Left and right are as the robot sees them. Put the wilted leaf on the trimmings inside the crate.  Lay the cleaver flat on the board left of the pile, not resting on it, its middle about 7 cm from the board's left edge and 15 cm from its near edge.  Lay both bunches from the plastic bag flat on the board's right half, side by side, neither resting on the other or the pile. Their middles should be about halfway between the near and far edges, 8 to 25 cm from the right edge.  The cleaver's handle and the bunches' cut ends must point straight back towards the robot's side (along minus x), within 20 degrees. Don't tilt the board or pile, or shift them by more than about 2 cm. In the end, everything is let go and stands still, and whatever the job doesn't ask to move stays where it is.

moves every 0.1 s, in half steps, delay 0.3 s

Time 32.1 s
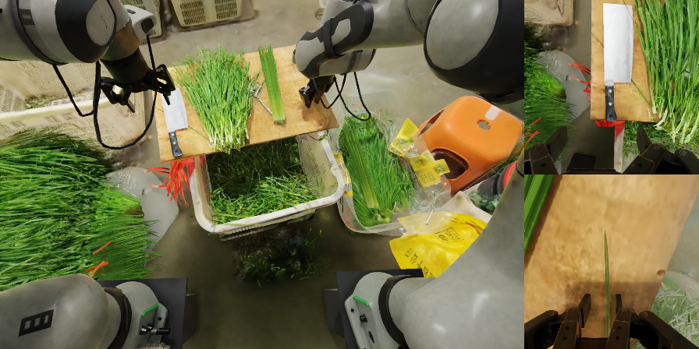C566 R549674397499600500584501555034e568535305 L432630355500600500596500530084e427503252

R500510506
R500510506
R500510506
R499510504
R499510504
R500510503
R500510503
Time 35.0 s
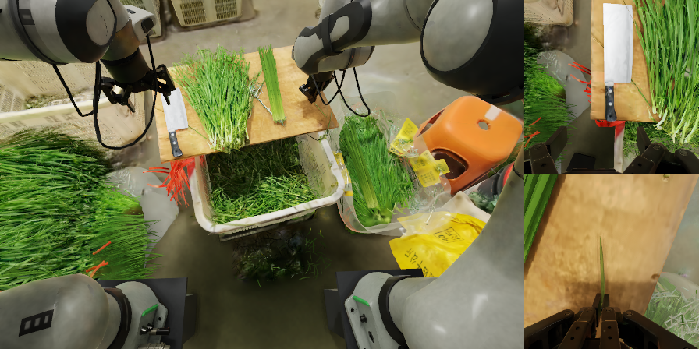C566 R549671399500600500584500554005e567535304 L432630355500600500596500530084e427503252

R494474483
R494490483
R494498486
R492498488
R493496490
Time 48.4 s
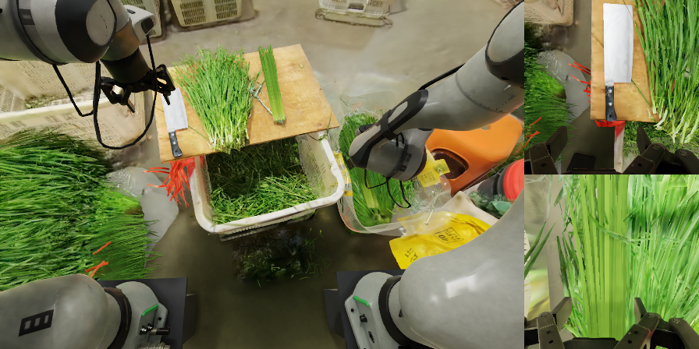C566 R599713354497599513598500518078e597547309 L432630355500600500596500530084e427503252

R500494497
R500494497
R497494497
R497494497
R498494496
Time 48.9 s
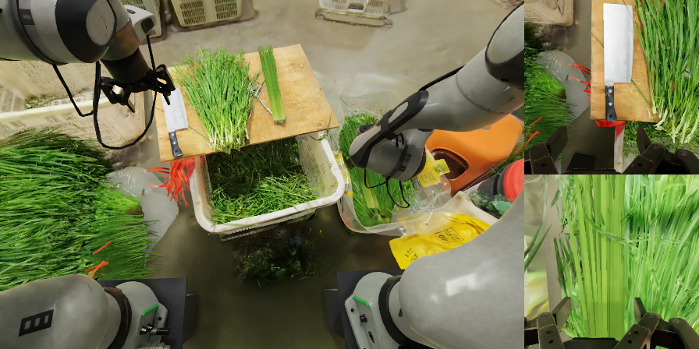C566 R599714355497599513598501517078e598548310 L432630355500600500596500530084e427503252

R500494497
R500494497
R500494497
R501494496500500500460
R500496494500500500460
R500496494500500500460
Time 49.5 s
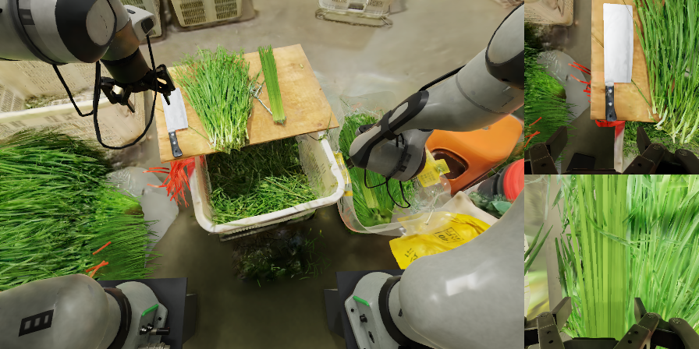C566 R599714355497599513598501518078e599548309 L432630355500600500596500530084e427503252

R500498497500500500460
R493502496499500501460
R494502500499500501460
R494502500499500501460
R494502500499500501460
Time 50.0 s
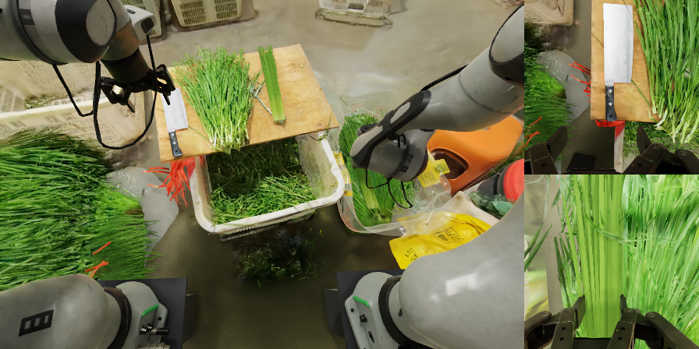C566 R600713354497599513598500518044e599547309 L432630355500600500596500530084e427503252

R496502499
R496502499
R496502499
R497502500
R497476500
R497448500
R500396500
R507348501
R516308501
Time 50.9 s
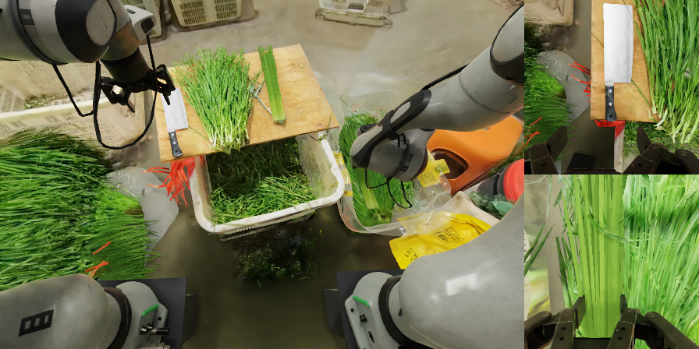C566 R599713354496599513598501518044e598545308 L432630355500600500596500530084e427503252

R517288497503504497490
R513282495504504496490
R506284497504506496490
R477308522503508497490
R450328549503508497490
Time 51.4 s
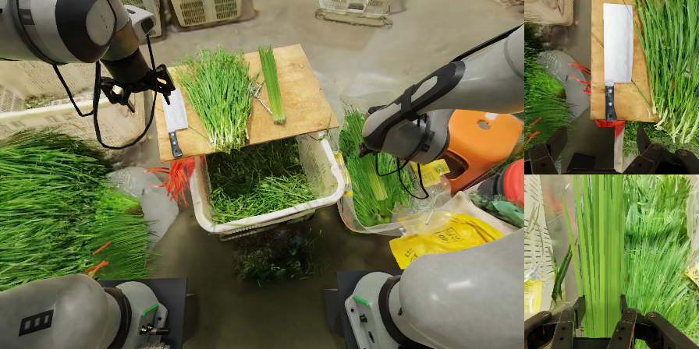C566 R598689356495599511598503521044e594527295 L432630355500600500596500530084e427503252

R414380584500508497490
R387424613498508496490
R371466637497508497490
R367490652496508499490
R370506661497508500490
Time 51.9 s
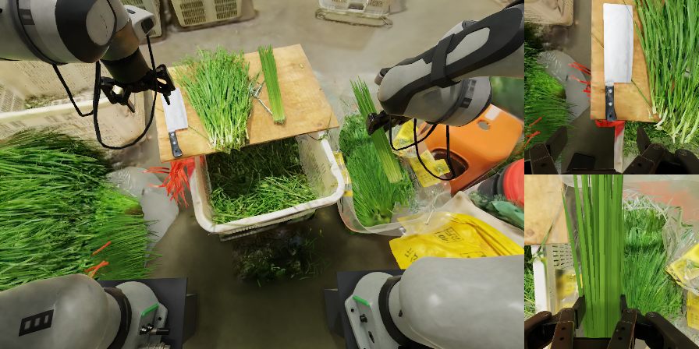C566 R590657359497600509598501520044e584509274 L432630355500600500596500530084e427503252

R374514666497510500490
R375518668496510499490
R374516669496508499490
R369514671496508499490
R367514671496508499490
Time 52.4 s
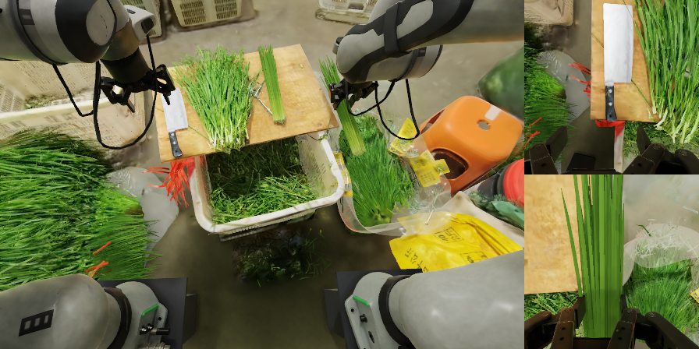C566 R564653379498600504598501518044e577514283 L432630355500600500596500530084e427503252

R382544658497508500490
R394576644499508499490
R431598610501506499490
R462606582503506497490
R485584557503506497490
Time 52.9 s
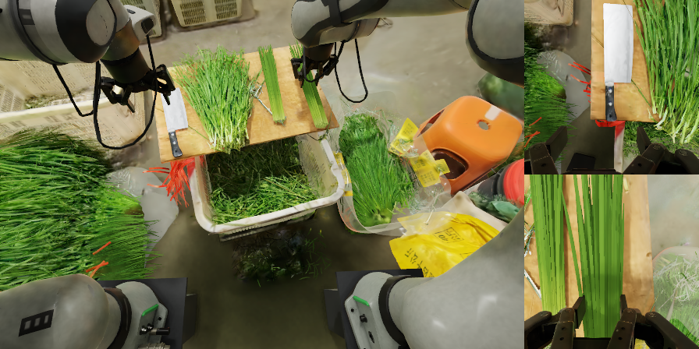C566 R540654401499600499599502515044e570529300 L432630355500600500596500530084e427503252

R496556545506506497490
R496532543507504498490
R493522540508504497490
R493514537510504498490
R493514534508504497490
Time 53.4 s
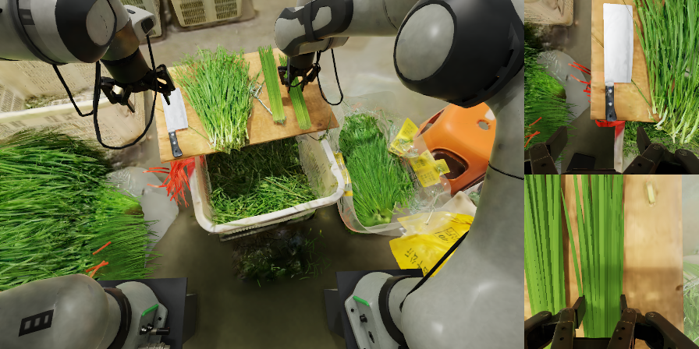C566 R534670408499600496599502514044e566544310 L432630355500600500596500530084e427503252

R493512534508504497490
R493512534508504497490
R493512534507504498490
R493510534507504498490
R494510530507502498490
R494508521
R496504510
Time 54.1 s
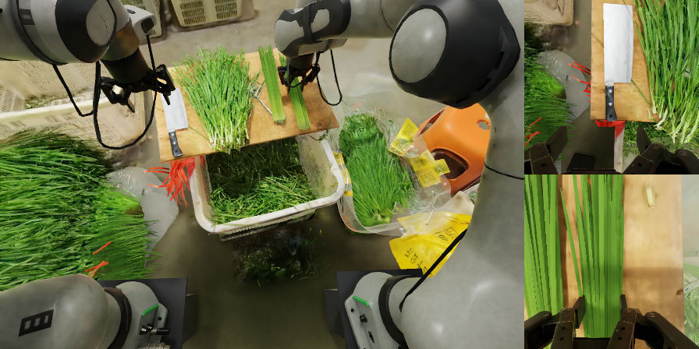C566 R534671410499600497599501513044e565546311 L432630355500600500596500530084e427503252

R496502507
R499504504
R499504504
R499502504
R499502504
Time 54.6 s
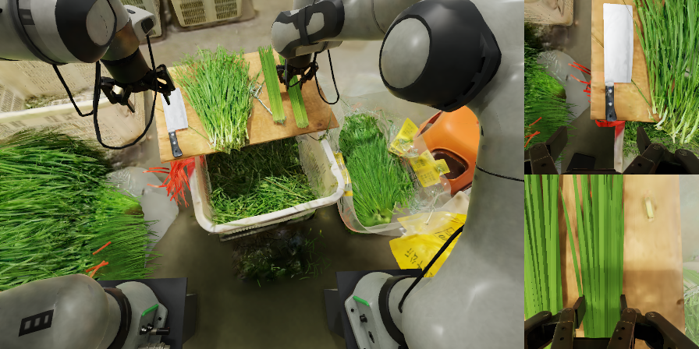C566 R533672412500600499599500513044e563548312 L432630355500600500596500530084e427503252

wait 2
R499502501501500501518
R499502501501500501518
R500502500501500501518
R500502497499500501512
R502500489
R504498487
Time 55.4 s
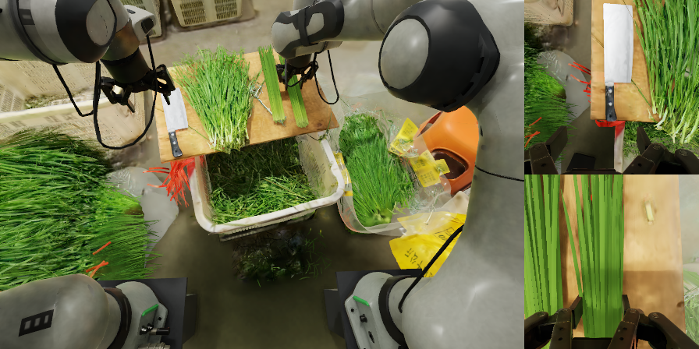C566 R533672414500600500599500513056e563548312 L432630355500600500596500530084e427503252

R504496487
R504494487
R502494489
R501494493
R500494494
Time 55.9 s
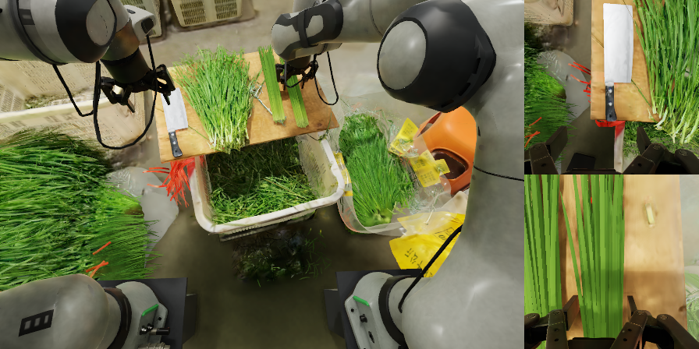C566 R533673414500600501599500513062e563549312 L432630355500600500596500530084e427503252

R498470496
R496446496
R497400492
R498366485
R499344466506500503500
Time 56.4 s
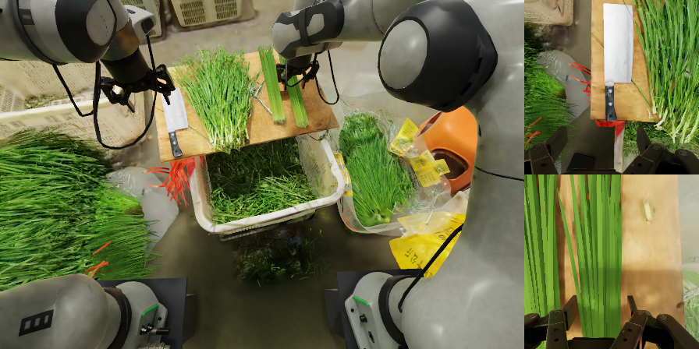C566 R534672413500600499599500512062e564548312 L432630355500600500596500530084e427503252

R501336446511500502500
R503352429514500502500
R507368416514500502500
R507402428513500504500
R507432439510502504500
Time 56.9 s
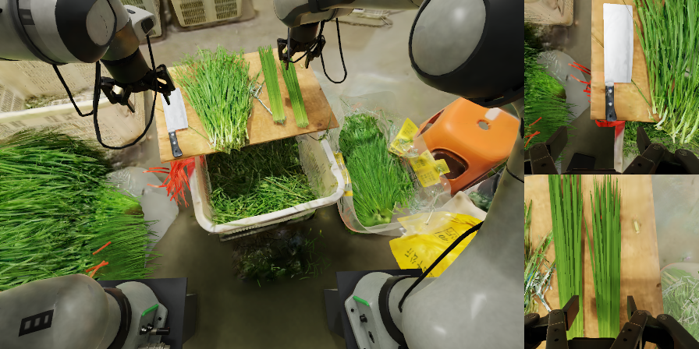C566 R533647413500600503599500513062e565535304 L432630355500600500596500530084e427503252

R507468460507502504500
R505494477
R501508490
R498510496
R497508497
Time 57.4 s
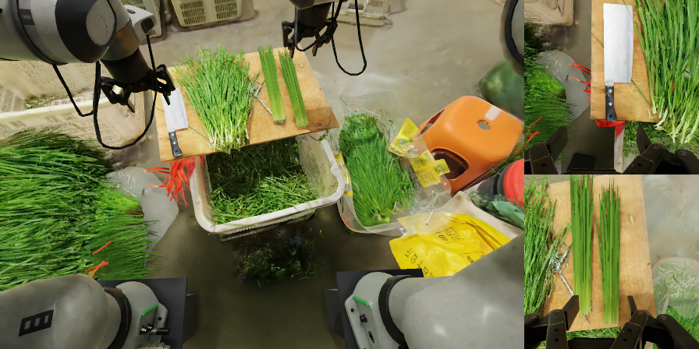C566 R534628403499600508599500513062e567519290 L432630355500600500596500530084e427503252

R496504499
hold
hold
hold
R501496499
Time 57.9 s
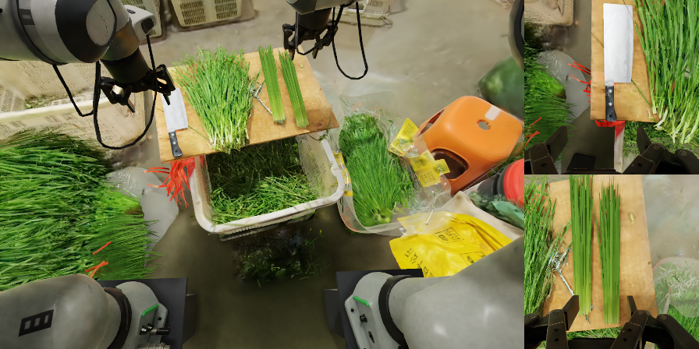C566 R534630402498600509599501513062e567519289 L432630355500600500596500530084e427503252

R501496499
hold
hold
hold
hold
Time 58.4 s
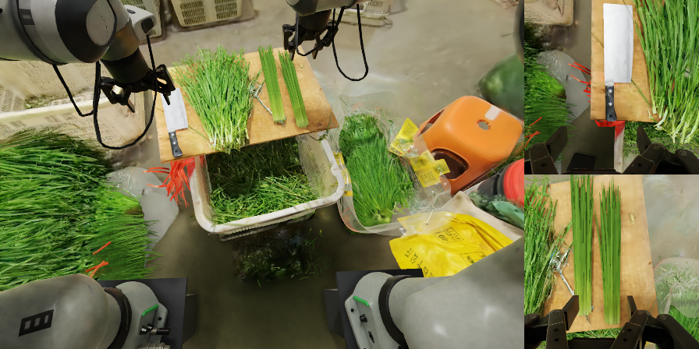C566 R534629402498599510599501513062e568518289 L432630355500600500596500530084e427503252

hold
hold
hold
hold
hold
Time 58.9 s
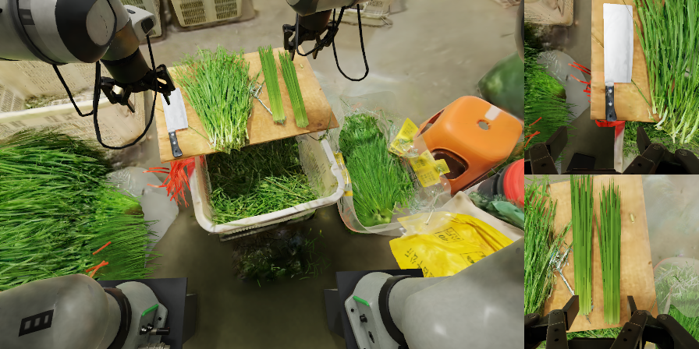C566 R534629402498599510599501513062e568518288 L432630355500600500596500530084e427503252

hold
hold
hold
hold
hold
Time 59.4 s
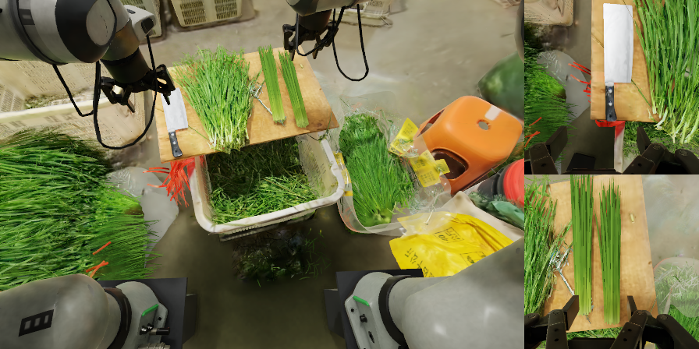C566 R534629402498599510599501513062e568518288 L432630355500600500596500530084e427503252

done
